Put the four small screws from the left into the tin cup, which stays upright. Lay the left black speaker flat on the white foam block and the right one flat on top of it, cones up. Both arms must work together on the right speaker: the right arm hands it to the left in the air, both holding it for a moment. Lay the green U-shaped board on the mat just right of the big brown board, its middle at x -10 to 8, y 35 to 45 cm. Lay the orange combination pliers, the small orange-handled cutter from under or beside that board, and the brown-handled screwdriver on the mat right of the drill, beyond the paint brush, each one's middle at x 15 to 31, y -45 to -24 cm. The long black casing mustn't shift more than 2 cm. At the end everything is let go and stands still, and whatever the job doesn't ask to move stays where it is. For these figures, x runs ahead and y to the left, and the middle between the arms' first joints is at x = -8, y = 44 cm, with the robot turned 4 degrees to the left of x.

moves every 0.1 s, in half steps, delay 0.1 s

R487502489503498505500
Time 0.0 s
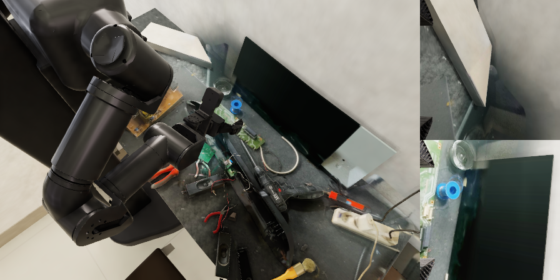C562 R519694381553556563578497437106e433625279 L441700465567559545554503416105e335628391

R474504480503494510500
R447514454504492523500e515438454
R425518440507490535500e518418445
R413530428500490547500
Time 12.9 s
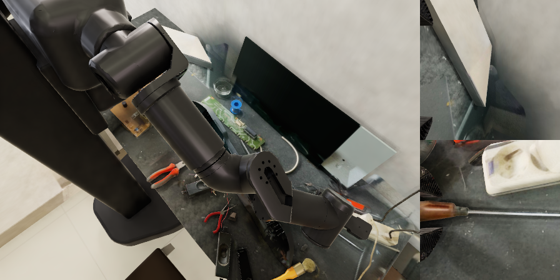C562 R591735297515599506443514419039e518623296 L441700465567559545554503416105e335628391

R504496502
R507496503
R505496501
R505496501
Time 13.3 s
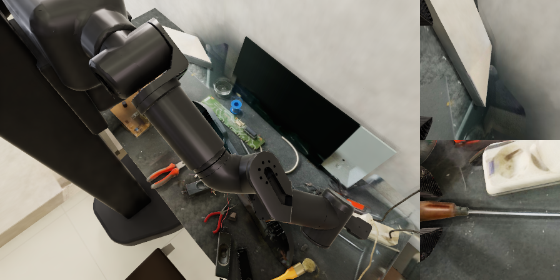C562 R591735297515599506443514419039e518623296 L441700465567559545554503416105e335628391

R504496500
R503498501
hold
R503498501
R507496503
R507496503
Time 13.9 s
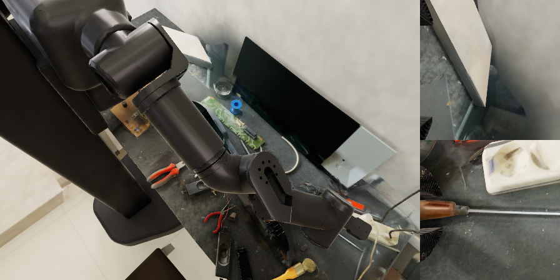C562 R591735296515599506443514419039e518623296 L441700465567559545554503416105e335628391

R503498501
hold
hold
R504496502
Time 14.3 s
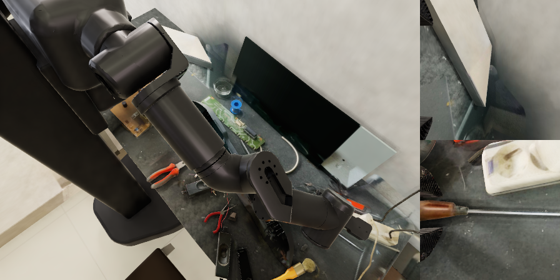C562 R591735296515599506443514419039e518623296 L441700465567559545554503416105e335628391

R502480503
R499466503501498502500
R491436508501494502539
R482414517504492502539
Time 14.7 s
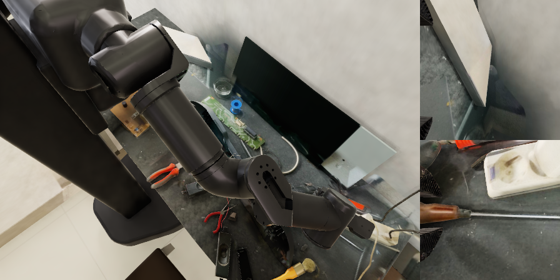C562 R591730298514599507443514419043e516620291 L441700465567559545554503416105e335628391

R465408535499484503530
R450412548494480506512
R427430562489474504500
R421442559486472499500
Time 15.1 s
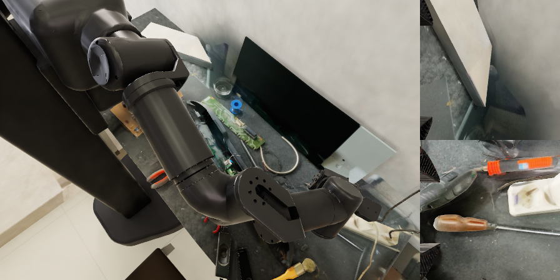C562 R584712306511599507452511413077e509609278 L441700465567559545554503416105e335628391

R403458553487472494500
R398466547490474487500
R384478543495474484500
R378482542500474484500
